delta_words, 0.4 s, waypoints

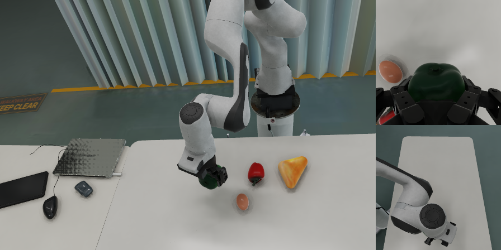R -112 926 654, 0 100 0, -84 0 55, 71. Camera 1028, -14 70 70, 98 20 0

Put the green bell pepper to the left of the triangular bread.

R right 149 up 22 away 12 tipaway 0 close 39
